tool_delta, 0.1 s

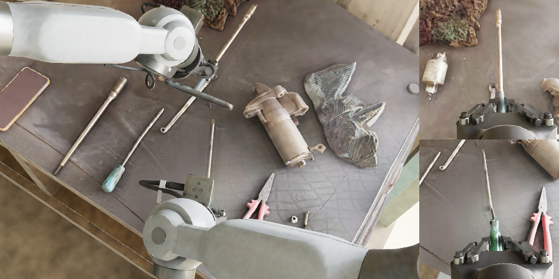R -9 907 316, 9 90 42, 98 -1 -18, 20. L -3 872 630, 25 87 43, 87 0 -49, 14. Camera 956, 0 88 47, 100 0 0

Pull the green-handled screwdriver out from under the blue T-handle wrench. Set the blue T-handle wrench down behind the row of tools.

R504482500499500504480 L500482500501500497486
